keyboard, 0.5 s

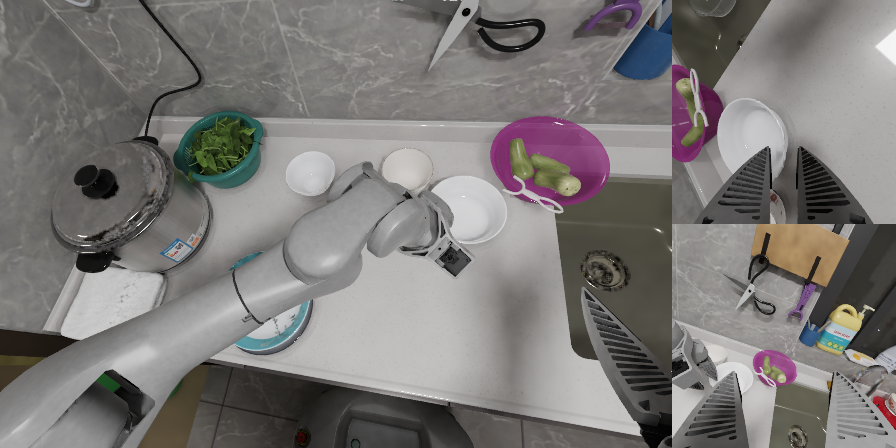R 256 325 58, 22 37 90, 93 -35 -8, 118. L 113 600 250, 34 89 29, -68 45 -58, 34. Camera 694, -13 90 42, 99 15 0

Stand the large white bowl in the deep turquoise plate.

L> d2 f6 w2
